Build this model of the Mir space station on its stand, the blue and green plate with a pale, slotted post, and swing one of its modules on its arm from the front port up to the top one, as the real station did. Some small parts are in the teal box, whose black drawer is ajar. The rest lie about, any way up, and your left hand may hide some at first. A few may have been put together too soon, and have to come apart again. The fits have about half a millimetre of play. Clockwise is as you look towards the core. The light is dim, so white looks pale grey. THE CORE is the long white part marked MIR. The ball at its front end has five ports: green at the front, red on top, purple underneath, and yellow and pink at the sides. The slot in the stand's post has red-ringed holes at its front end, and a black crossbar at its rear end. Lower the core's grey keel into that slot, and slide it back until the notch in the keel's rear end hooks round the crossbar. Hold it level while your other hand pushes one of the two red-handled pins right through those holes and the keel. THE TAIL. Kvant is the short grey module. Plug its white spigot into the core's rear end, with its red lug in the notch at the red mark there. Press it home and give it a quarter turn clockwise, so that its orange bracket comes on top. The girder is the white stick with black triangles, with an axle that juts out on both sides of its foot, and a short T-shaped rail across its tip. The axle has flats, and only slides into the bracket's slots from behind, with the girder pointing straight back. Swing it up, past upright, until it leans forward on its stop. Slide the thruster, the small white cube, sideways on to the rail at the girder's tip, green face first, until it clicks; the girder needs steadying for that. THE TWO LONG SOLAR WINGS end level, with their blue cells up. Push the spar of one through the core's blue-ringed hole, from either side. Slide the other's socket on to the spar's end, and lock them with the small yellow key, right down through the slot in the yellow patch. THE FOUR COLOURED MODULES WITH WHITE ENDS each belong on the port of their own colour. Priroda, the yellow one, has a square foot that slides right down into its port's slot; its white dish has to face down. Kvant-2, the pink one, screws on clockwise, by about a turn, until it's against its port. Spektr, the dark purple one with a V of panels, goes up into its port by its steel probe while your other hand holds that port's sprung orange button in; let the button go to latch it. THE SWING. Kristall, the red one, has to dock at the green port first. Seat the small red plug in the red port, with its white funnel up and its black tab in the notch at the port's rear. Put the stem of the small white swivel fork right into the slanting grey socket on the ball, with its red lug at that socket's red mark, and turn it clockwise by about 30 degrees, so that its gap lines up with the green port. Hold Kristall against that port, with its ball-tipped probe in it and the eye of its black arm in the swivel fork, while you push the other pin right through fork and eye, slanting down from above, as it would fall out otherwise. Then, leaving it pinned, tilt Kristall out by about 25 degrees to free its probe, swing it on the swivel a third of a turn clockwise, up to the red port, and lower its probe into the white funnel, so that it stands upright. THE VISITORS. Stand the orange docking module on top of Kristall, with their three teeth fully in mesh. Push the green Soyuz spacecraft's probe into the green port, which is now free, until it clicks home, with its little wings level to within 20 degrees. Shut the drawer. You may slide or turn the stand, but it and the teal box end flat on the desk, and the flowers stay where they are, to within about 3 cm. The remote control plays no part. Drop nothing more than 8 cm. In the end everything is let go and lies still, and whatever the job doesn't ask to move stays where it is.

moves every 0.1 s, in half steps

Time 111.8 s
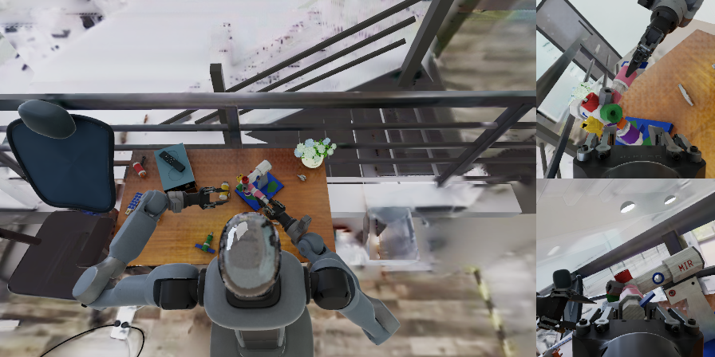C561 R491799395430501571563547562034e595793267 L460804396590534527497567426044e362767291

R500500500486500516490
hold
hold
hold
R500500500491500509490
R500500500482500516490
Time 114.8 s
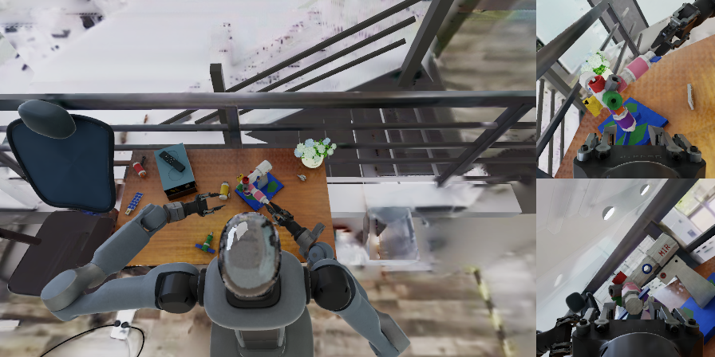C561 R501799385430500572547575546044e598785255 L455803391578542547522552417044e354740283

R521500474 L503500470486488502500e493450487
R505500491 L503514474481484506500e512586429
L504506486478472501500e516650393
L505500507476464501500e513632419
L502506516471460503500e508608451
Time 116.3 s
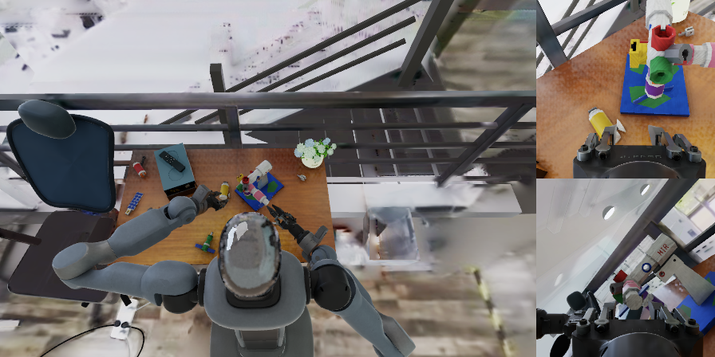C561 R503799383430500571547575546044e599782252 L453814400533578554579508439044e356741307

L473520541473458511500e525452614
L477514542477462511500e529474598
L485512539479466506500
L490514535479468504500
L488514535481468504500
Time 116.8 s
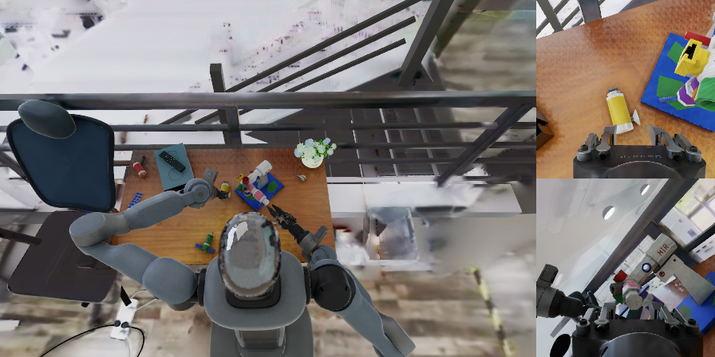C561 R503799383430500571547575546044e599782252 L450819407513590541594502466044e363736330

L490510537481468504500e538476569
L488512535479468504500e540468567
L483512538479468506500
L487522529487478505500
L491524523496490502500
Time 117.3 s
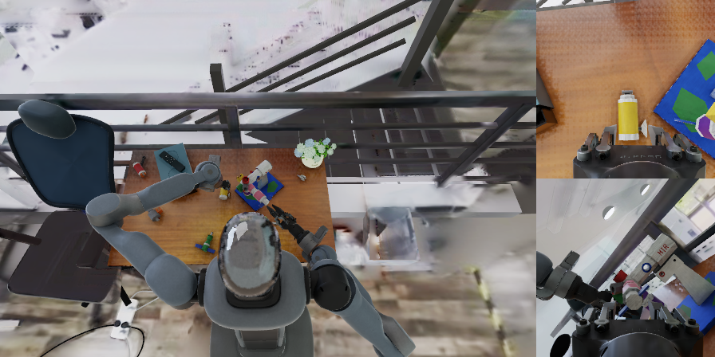C561 R503799383430500571547575546044e599782252 L449822413503596529599501488044e372732343

L493528509
L497522508498496502500e511488513
L498518504e511482513
L497510506
L497512506
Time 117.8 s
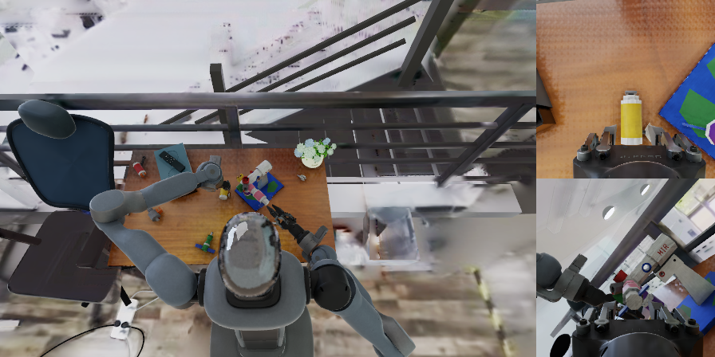C561 R503799383430500571547575546044e599782252 L448827415501596528600502491044e374731346

L499512506498498500500
L498514504
L498512504e507484509
L498510500e505482509
hold
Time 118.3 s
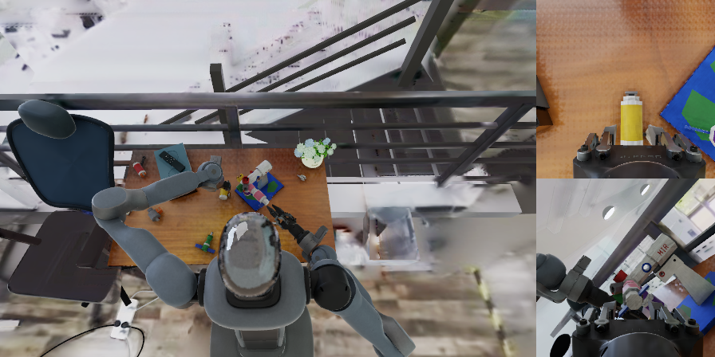C561 R503799383430500571547575546044e599782252 L448830416501596527600501491044e375730348

hold
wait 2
L501514506
L501526508
L499532506
L498526504
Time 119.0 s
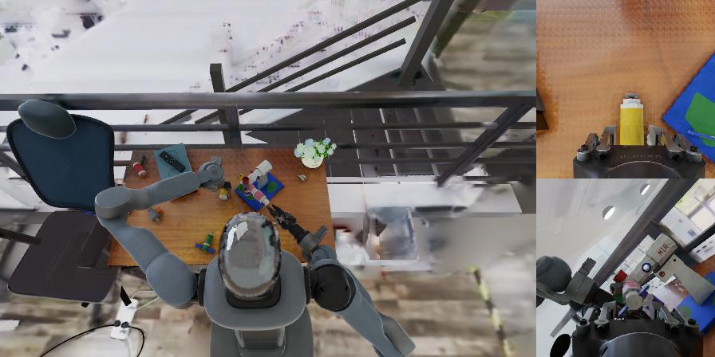C561 R503799383430500571547575546044e599782252 L448834417501596527600501491044e376731349

L500516502500498500500
L500514502e507486509
L500514502e509482509
L498512504
L498510504
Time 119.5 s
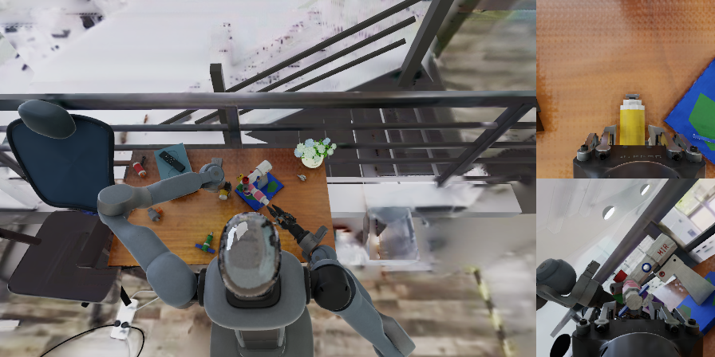C561 R503799383430500571547575546044e599782252 L448837418501596527600501492044e378729350

L500512502
L500514502
L500512500e507486507
L498506500500500500460e505484507
L498498502500500500460
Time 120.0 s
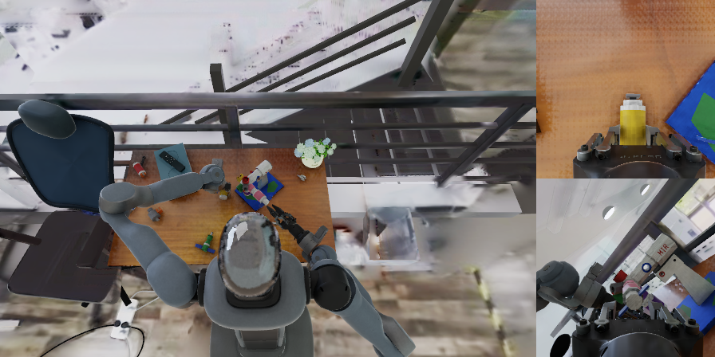C561 R503799383430500571547575546044e599782252 L448839418501596527600501492034e379728352

L500498502500500500466
L500500500500500500466
L500500500500500500466
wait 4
R523466476490498503500 L500472500502502500490
R548432451479496508500 L498442502
R534412448475492509500 L490430515513512506490
R512412453471492509500 L485434524523522509490
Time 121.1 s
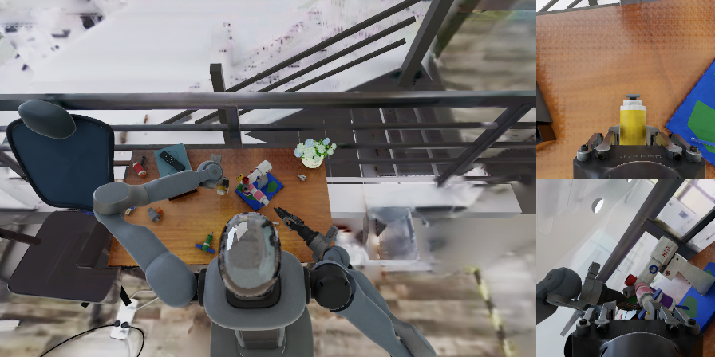C561 R510787375428508568541585534044e607768247 L447829421500594533599505487034e376724349

R472434483475494507500 L486452515521522507490
R441460505481494506500e500542538 L489464511517518506490
R432468516483496506500e489574557 L489468509515516506490e486472480
R456474513491498505500 L493480505510510503490e495470489
R454478513493496505500 L489478507511510505490
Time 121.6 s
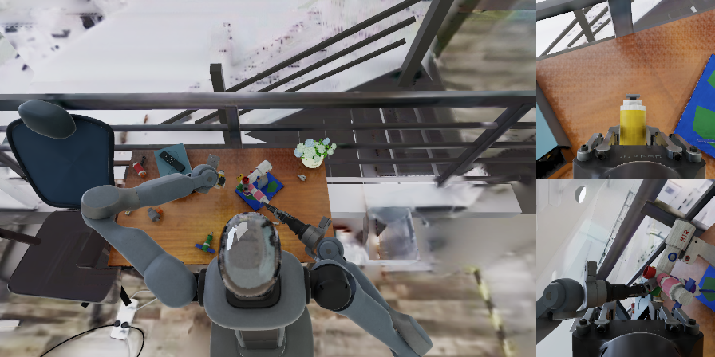C561 R499779376425514564536591522044e609772254 L444821425501589545596512475034e372719344

R443488520485498504500 L488472513515514506490
R431478522487498507500 L488466513515516506490
R450478514493498505500 L491478505510510503490e494474485
R452482517492498503500 L493478505512510503490e494472485
R441486521485498504500 L488472513515516506490
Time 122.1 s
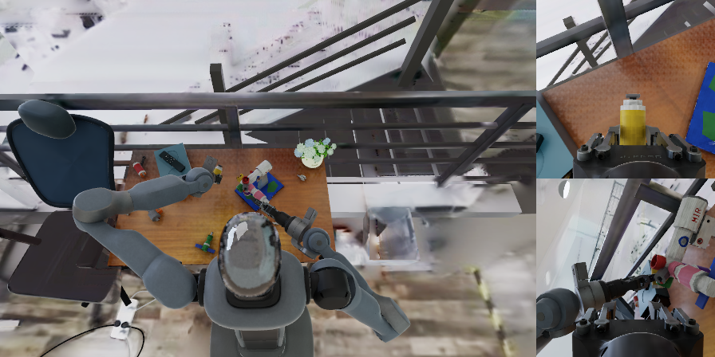C561 R485777381423520561533594510044e600790271 L441814429503582557591521465034e370714339

R431478524485498506500 L488468513515516506490
R454486519492500503500 L489480507509510505490
R454498519489498505500 L493478505511510505490e494478483
R445514526483498504500 L489470511515514506490e491474477
R434516531481500504500 L486464513517516506490
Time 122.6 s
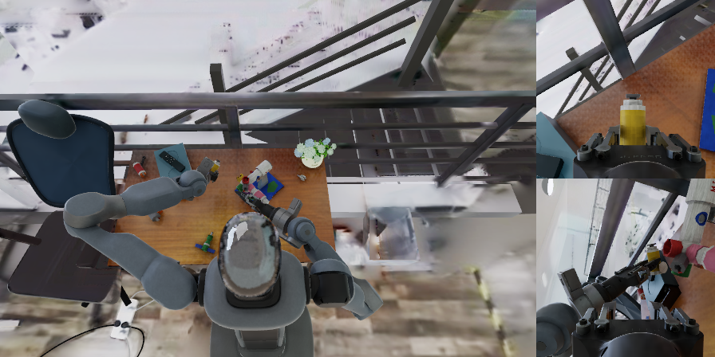C561 R472776385422524558530596500044e587802287 L439807432506575566586530458034e367711334

R457510519488500503500e441530539 L489478507510510503490
R466526516488498503500e456520517 L491482505510510503490
R465548524484500502500 L488472513515514506490e491486477
R459560527481500504500 L486468513515516506490e489484473
R472542517488500503500 L491476509510510503490
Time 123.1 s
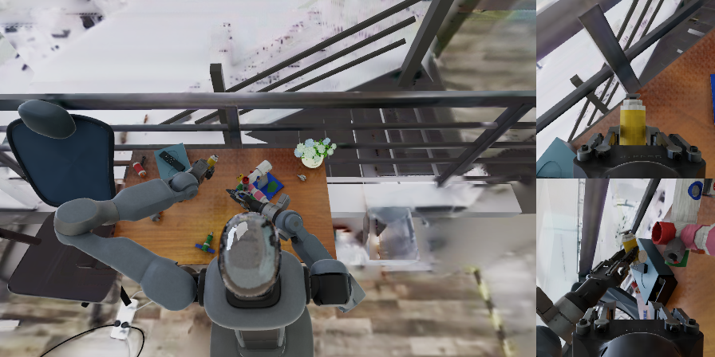C561 R461785391421530554527595486044e574808294 L436800435512566574578540452034e363708327

R476544517488500503500 L491478509512508503490
R469552523486500502500 L490472513515514506490
R465566526482500502500e483504524 L486468513515516506490
R476544517488500503500e499498524 L489478509512510503490
R491520509 L484470514516512504490
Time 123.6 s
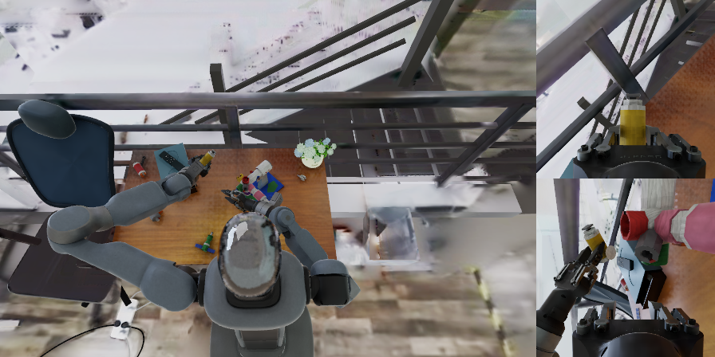C561 R454796395420534550524594476044e570809298 L434793438519557580570549448034e360709321

R498504502 L482456520523522509490
L473446527527522509490
Re516494514 L473448527525522509490
Re518492514 L473448525527524509490
L471448527527522509490
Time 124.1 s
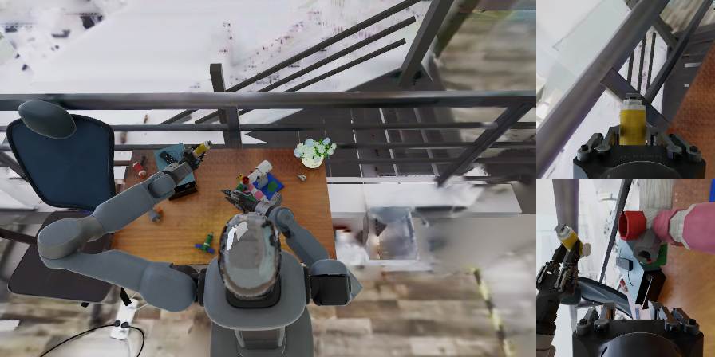C561 R454796395420534550524594476044e573808300 L430780444534540585553567448034e357711312

L478458520525522509490
L488462515527522509490
L508488497527522511490
Re511494509 L528508483525524511490e496522502
Re513494510 L544524471523524509490e499524508
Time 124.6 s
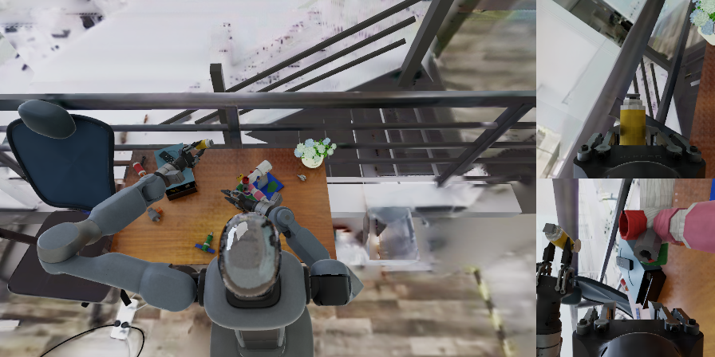C561 R454796395420534550524594476044e573808301 L433775444550523583534583457034e356714310

L543518473527522507490
L548520471525524509490
L548522471525524509490
L548520471525524509490
L548526471523526511490
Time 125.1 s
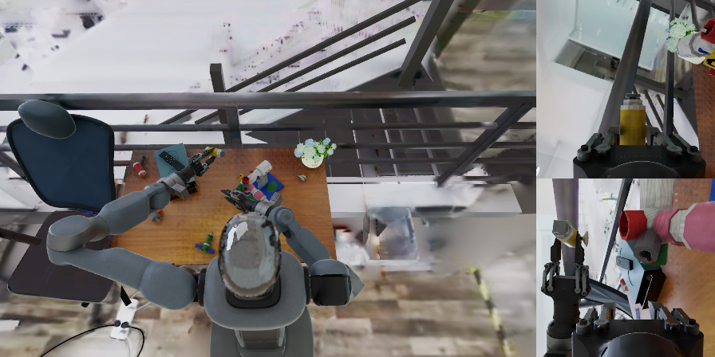C561 R454796395420534550524594476044e574807301 L447778436567508573518594473034e358717318

L545522473525524511490e510522533
L543522473525524509490e510526533
Re509496507 L547518473525524507490
Re509496507 L547516475527524509490
L543518475525522509490
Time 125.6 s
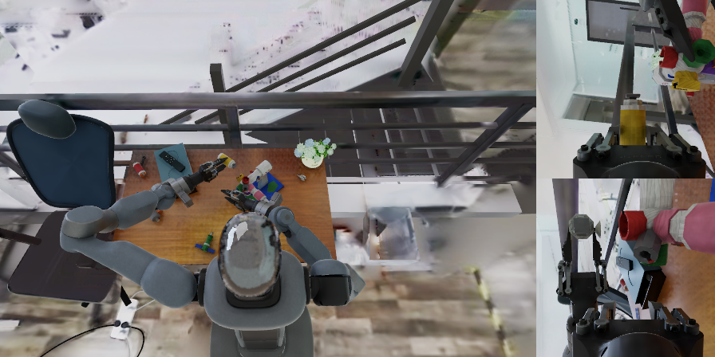C561 R454796395420534550524594476044e575807302 L460783428582499557505600494034e361721327

L534516482521518509490
L530512485517516506490
L517514496510508503490
L504520500e503520506
L500520500e500520502
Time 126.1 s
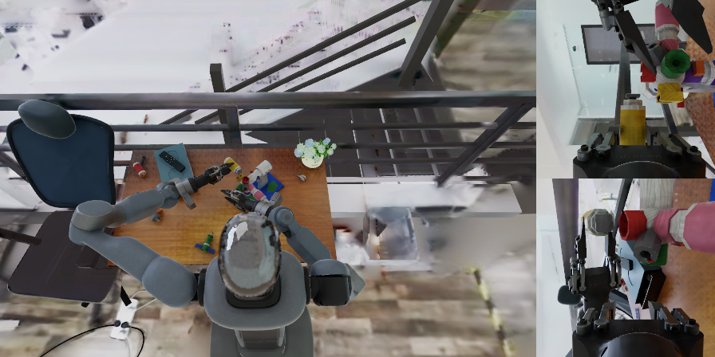C561 R454796395420534550524594476044e575807302 L465787425587498549501600503034e364724333

L498516500
L500512502
L504508500502502498490
L502508500
L500510500
